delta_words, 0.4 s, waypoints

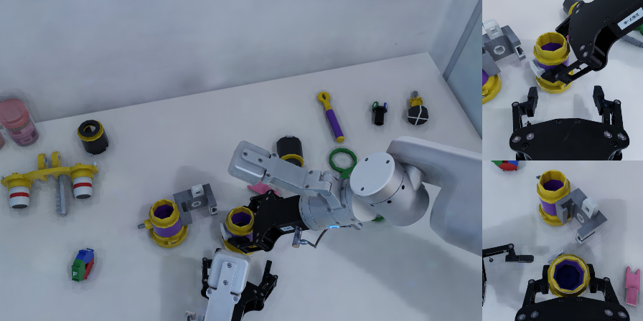R 4 693 327, -68 71 17, 25 1 97, 46. L 1 698 265, 23 40 89, 97 0 -25, 70. Camera 744, 0 84 54, 100 0 0

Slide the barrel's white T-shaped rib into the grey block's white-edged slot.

R left 9 down 1 away 20 ccw 1 tipleft 1 close 46 L left 35 up 48 away 8 tipnear 1 cw 15 tipleft 1 close 1
